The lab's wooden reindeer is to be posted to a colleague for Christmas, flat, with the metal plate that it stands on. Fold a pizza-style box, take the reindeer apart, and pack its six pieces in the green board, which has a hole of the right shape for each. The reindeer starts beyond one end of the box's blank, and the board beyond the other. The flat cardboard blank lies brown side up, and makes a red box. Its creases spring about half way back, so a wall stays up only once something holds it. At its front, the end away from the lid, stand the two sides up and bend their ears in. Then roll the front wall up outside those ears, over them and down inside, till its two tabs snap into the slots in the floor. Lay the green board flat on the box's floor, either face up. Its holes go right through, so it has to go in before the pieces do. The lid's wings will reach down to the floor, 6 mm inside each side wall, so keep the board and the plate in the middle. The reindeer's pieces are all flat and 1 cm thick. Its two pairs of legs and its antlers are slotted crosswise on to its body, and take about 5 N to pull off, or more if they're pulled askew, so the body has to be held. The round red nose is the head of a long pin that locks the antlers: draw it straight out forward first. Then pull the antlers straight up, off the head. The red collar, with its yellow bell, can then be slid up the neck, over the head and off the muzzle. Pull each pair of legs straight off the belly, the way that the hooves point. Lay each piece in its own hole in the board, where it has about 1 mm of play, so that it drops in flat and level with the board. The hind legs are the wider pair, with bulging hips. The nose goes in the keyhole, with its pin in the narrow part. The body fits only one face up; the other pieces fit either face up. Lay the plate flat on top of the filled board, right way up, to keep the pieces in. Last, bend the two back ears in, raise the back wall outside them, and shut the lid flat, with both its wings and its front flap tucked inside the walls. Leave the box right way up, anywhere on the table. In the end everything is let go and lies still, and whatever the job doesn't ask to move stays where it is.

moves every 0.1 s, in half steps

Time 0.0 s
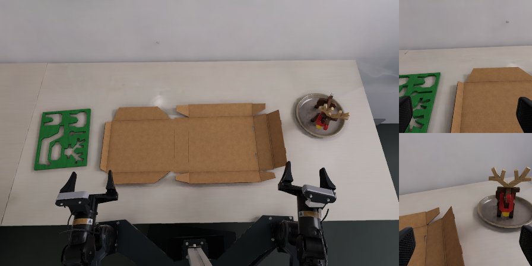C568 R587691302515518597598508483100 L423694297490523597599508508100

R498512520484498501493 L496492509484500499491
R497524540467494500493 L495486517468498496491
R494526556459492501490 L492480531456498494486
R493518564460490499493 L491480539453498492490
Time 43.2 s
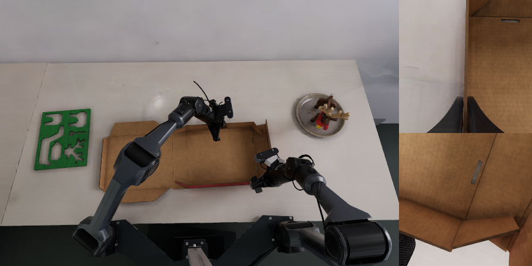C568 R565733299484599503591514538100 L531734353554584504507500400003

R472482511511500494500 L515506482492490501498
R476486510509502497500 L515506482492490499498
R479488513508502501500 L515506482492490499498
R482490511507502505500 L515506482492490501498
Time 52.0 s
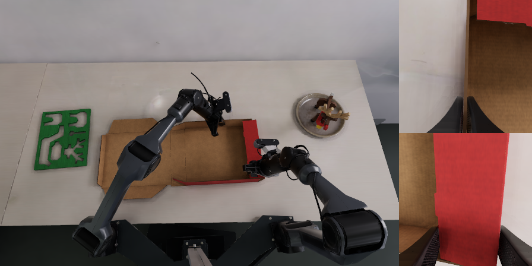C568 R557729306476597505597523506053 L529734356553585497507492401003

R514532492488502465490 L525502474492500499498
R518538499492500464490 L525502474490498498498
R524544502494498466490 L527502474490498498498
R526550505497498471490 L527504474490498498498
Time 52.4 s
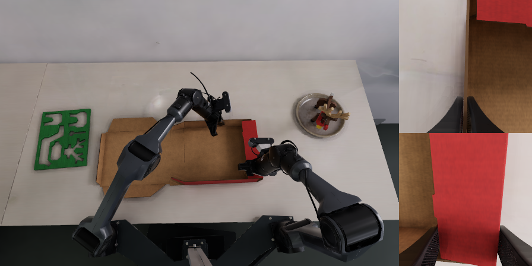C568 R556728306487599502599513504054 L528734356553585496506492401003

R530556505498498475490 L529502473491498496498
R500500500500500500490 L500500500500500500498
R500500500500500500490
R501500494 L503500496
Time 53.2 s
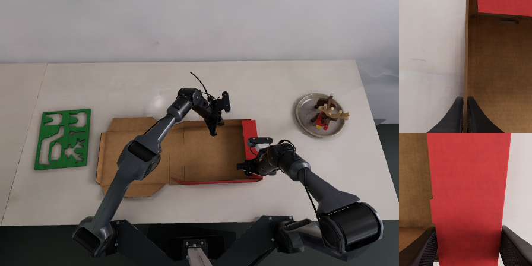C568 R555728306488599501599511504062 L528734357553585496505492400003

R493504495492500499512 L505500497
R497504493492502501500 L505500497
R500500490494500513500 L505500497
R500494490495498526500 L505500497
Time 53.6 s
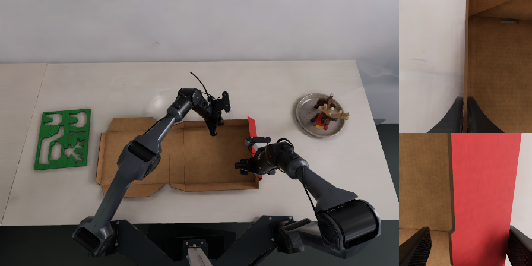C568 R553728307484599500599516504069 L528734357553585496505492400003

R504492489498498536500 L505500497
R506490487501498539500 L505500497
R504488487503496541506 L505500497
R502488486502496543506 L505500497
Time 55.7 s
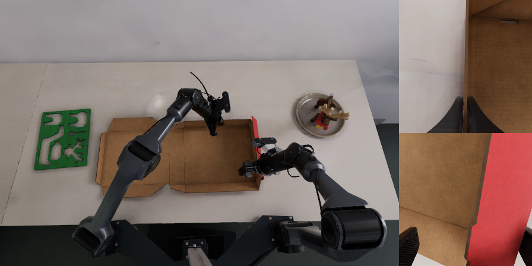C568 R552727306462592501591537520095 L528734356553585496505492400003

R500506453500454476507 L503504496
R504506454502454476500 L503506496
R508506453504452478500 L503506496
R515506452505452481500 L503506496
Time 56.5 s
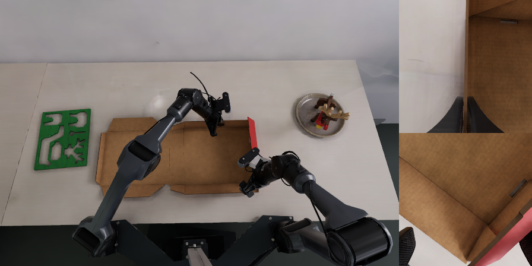C568 R553728296482598501575513565100 L528734356553585495504491400003

R529524464525470472500 L502506500
R527526472530480469500 L502506500
R526528480533494465500 L502506500
R526528488533502461500 L502506500
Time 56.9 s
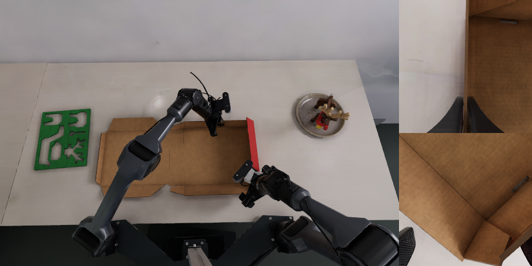C568 R554732293497599517567489574100 L528734356553585495504491400003

R520520502523518472500 L502506500
R514512513511530482500 L502506500
R510504514499534494500 L502506500
R506498513494534499500 L502506500
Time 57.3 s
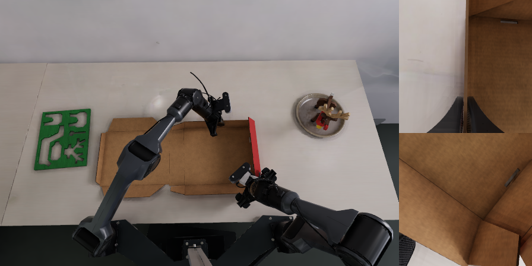C568 R555734294507597522574480564100 L528734356553585495504491400003

R499494516495532505500 L502506500
R495494517494536509500 L502506500
R494492521496538509500 L502506500
R492492523496538509500 L502506500
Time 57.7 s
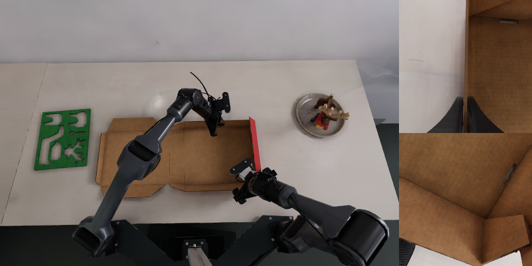C568 R553733295507598517585485551100 L528734356553585495504491400003

R492492523496538509500 L502506500
R492492523496536511500 L502506500
R493492525498536512500 L502506500
R493492525498534510500 L502506498
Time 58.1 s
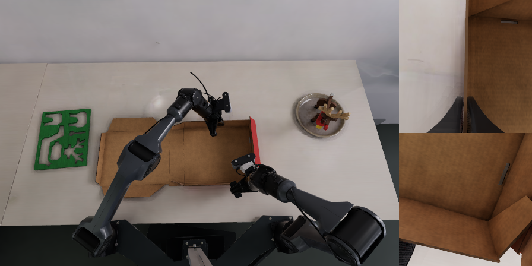C568 R552732297504599513594492534100 L528734356553585495504491400003

R496494520501524506500 L502506500
R499496516501514504500 L502506500
R502496513502506502500 L502506500
R502496513 L502506500
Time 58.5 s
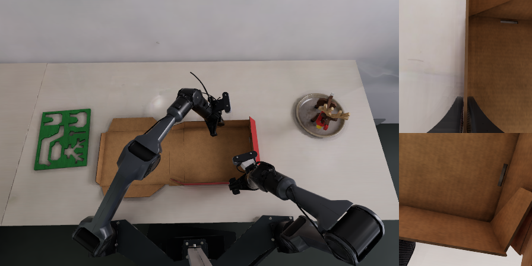C568 R551732297503599512596494527100 L528734356553585495504491400003

R504498513 L502506500
R504498513 L502506500
R504498513 L502506500
R502498511 L502506498
R504498511 L502504500
R502498511 L502506500
R502498511 L502506498
R502498511 L502504498
R503498509 L502504500
R503498509 L502506498
R503498509 L502506498
R503498509 L502506500
R503498509 L502506500
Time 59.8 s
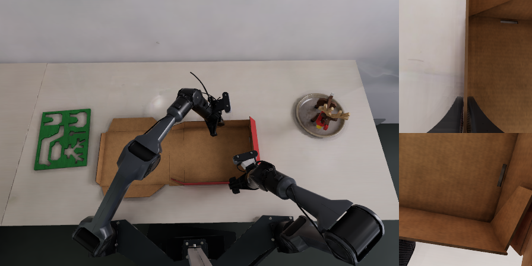C568 R551732298503599511596494526100 L528734356553585495505491400003

R503498509 L502504498
R501498508 L502504498
R501498506 L500506498
R499498504 L500506498
R499498504 L502504498
R499498504 L500506498
R499498504 L500506498
R499498504 L500506498
R499498504 L500506498
R499498504 L502506498
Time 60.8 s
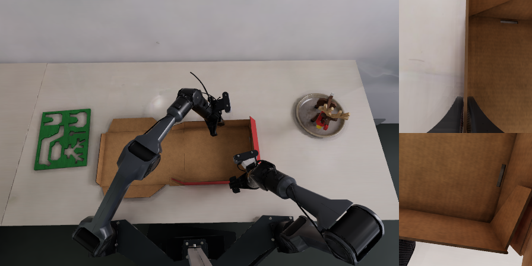C568 R551732298503599511597494525100 L528734356553585495505491400003

R499498504 L500506498
L500504498
L500506498
L500506498
R496498501 L503504496498498500498
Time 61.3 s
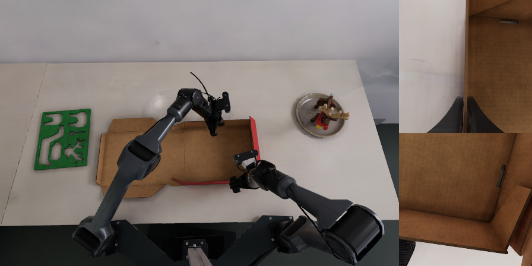C568 R551732299503599512596494526100 L528734356553585496505491401003

R492498501502498500500 L503506496498494500498
R488498500500496502500 L505506497498492500498
R486500500 L505506495498492500498
R485500495500494502500 L507506493498490502498
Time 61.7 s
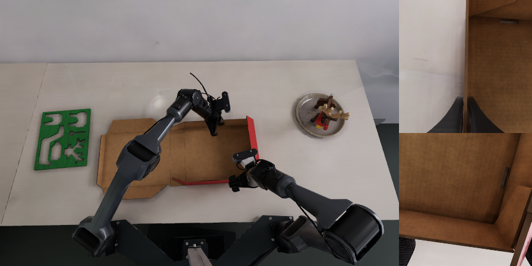C568 R550731300503599513596494527100 L528734357553584498507493401003

R483502493498494502500 L507506493496490501498
R483502491497494504500 L510506492496488501498
R481502491497494504500 L510506492496488501498
R483502493497494504500 L510506492496488501498
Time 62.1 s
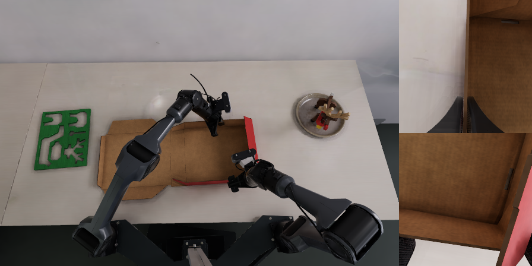C568 R550731300503599513596494528100 L528734357553585499509493401003

R483502493497494504500 L510506492494490499498
R483502493497494504500 L509506494494490499498
R483502493499494504500 L510506492494490499498
R483502493499494504500 L510506492494490499498
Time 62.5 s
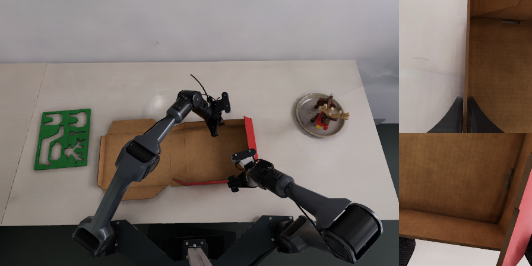C568 R550731300503599513596494528100 L528734356553585500509494401003

R483502493499494504500 L509506494494492501498
R483502493499494504500 L509506494494492501498
R483502493499494504500 L510504492494492499498
R483502493499494504500 L510504492494492499498
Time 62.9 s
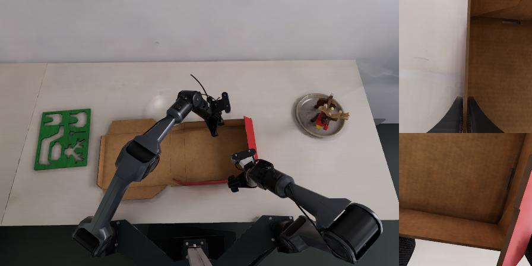C568 R550731299503599513596494528100 L528734357553585500509494401003

R485502493499494504500 L510506492494492499498
R485502493499494504500 L510506492494492499498
R485502493499494504500 L510506492494492499498
R485502493499494504500 L509504494494492499498
R485502493499494504500 L509504494494492499498
R485502493499494504500 L510506492494492499498
R485502493499494504500 L510506492494492499498
R485502493499494504500 L510506492494492499498
R487502494499494504500 L510506492494492499498
R487502494499494504500 L510506492494492499498
R487502492499490504500 L509506494494492499498
R487502492499486504500 L509506494494492499498
R487502492499486504500 L510506492494492499498
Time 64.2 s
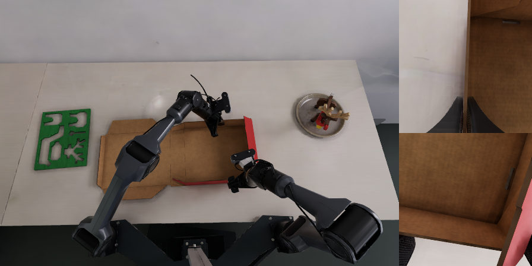C568 R550731299503599512595493530100 L528734356553585500510494401003

R487502492499490504500 L510504492494492499498
R485500493499492504500 L512504492494492499498
R485500493499494504500 L509506494494492499498
R485502493499494504500 L509506494494492499498
R485500493499494506500 L512504492494492499498
R485500493499494506500 L512504492494492499498
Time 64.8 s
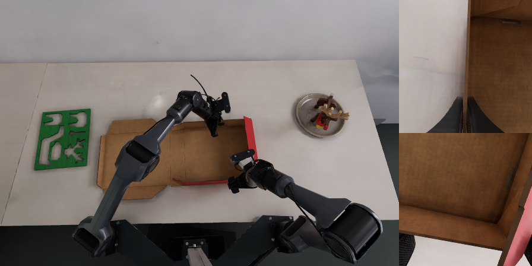C568 R550731299503599512595493532100 L528734356553585500510494401003

R485500493499494504500 L510506492494492499498
R485500493501494504500 L512506492494492499498
R485500493501494506500 L512506492494492499498
R485500493501494506500 L510504492494492499498
R487500496501494506500 L510504492492492499498
R487500494501494506500 L512506492492492499498
R493500495501496506500 L511504494494492499498
R497500495501496506500 L510504492494492499498
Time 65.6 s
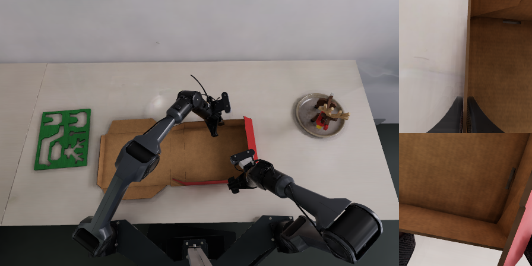C568 R550731299503599512594493533100 L528734357553585500510494401003

R503502496 L512504492494492499498
R509502497 L512506492494492499498
R507502497 L512504492494492499497
R507502495 L510506492494492499498
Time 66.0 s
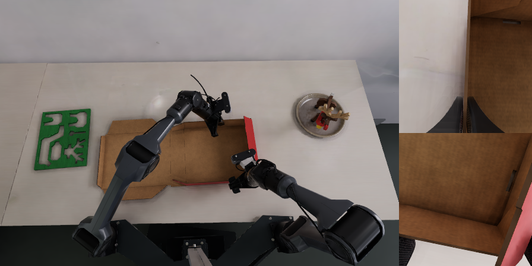C568 R550731299501599512594495534100 L528734357553585500510494401003

R505502493 L509504494494492499497
R503502492 L510506492494492499497
R497502491 L510506492494492499497
R491502492 L510506492494492499498
R493500493 L510506492494492499498
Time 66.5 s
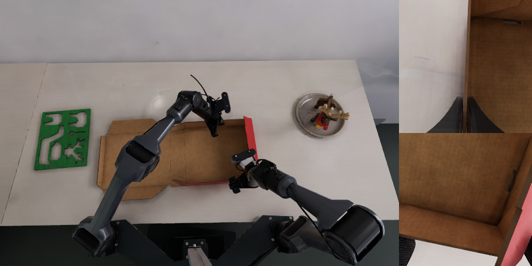C568 R550731299500599513594495534100 L528734357553585500510494401003

R489500492 L510506492494494499498
R483502491 L512506492494492499497
R483502493 L512504492494492499497
R487500494 L511504494494492499497
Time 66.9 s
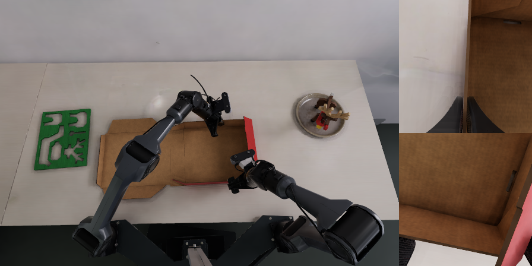C568 R549731299501599513594495533100 L528734356553585500510494401003

R489500494 L511504494492492499497
R489500494 L511504494492492499497
R489500494 L511504494494492499497
R491500494 L511504494494492499497
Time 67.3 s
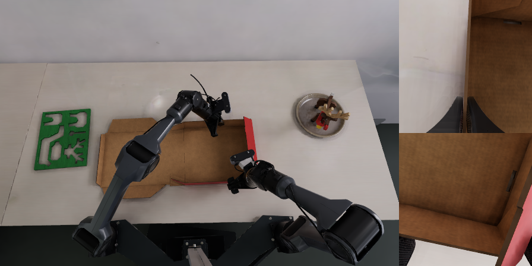C568 R549731299501599513594495533100 L528734356553585500509494401003

R491500494 L511504494494490499497
R491500496 L512504492494490499497
R492500497 L511506494494490499497
R492500497 L511506494494490499497
R492500497 L511506494494492499497
R492500497 L511504494494490499497
R492500497 L511504494494490499497
R492500497 L511504494494490499497
R492500497 L511506494494492499497
R492500497 L512506492494492499497
R487500496 L512504492494490499497
R480500496 L514504492494490499497
R482494497495498515500 L514506492494488499497
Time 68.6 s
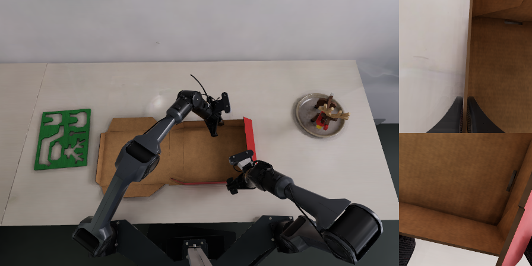C568 R548731298501599512594495533100 L528734356553585500509494401003

R488488498493498529500 L514504492492488499497
R490482500493496541500 L514504492492488499497
R492480501494496548500 L514506492492488499497
R494480501495498550500 L513504494492488499497
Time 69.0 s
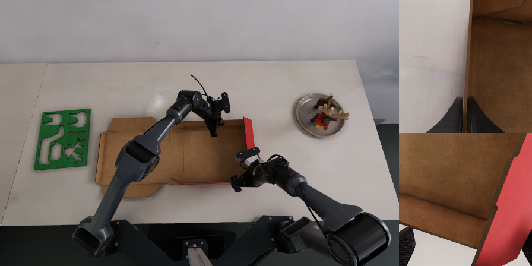C568 R548729299481598506593516533100 L528734356553585500509494401003

R494480499495498550500 L514506492492488499497
R496478499495500548500 L514504492492488499497
R497476495495498548500 L516504493492488499497
R497476493495500550500 L516506493492488499497
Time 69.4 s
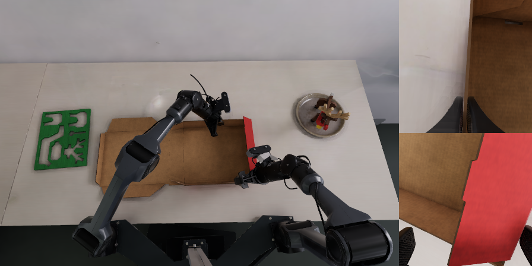C568 R549726301458591506587538530100 L528734357553585500511494401004

R497474491493500552500 L516504491494490499497
R496478489491504551495 L516504491494492497497
R493480482489508553495 L517506487494494497497
R492482478489512553492 L515506486494496499497
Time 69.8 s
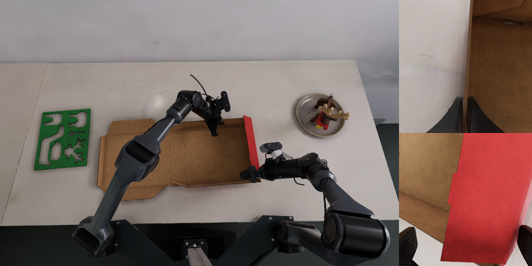C568 R552724304440579511579556526095 L528734357553585501513493401004

R490480476489514553494 L515506486494496499497
R490480476489516553495 L515504486494496499497
R486480475490518555500 L515504486
R486482475491524553490 L514504488
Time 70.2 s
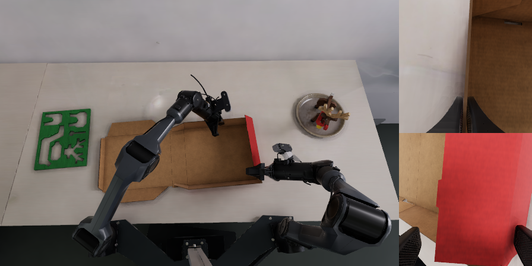C568 R555723306428567519569570517086 L528734357553585501514493401003

R484484475493528550491 L512504488
R482484474494532546488 L512504488
R478484476497532542492 L512504488
R476486475496528536494 L512504488
